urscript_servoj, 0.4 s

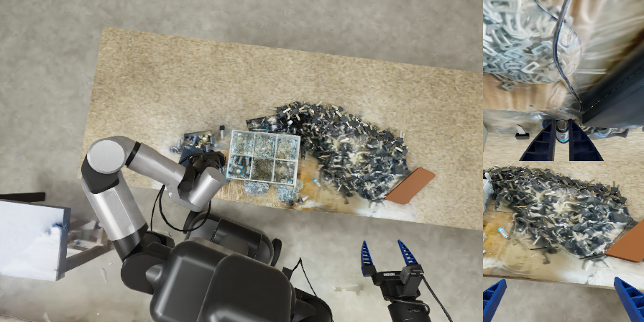R joints 62 -47 -69 -130 55 -57 44, 240 -412 172, 76 31 -57, 37 -93 -2, 102. L joints -102 68 -103 -143 -123 -83 -42, 334 213 28, 43 24 -87, -47 88 1, 11. Camera 271 57 1034, 7 3 -100, 35 -94 0
servoj([1.0775, -0.8189, -1.2065, -2.2650, 0.9629, -0.9955, 0.7617]) # right
rq_move(0) # right
servoj([-1.7823, 1.1804, -1.7891, -2.4890, -2.1400, -1.4478, -0.7351]) # left
rq_move(227) # left

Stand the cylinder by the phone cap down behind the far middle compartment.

servoj([-1.8337, 1.2014, -1.7494, -2.5210, -2.0715, -1.4708, -0.7304]) # left
rq_move(255) # left
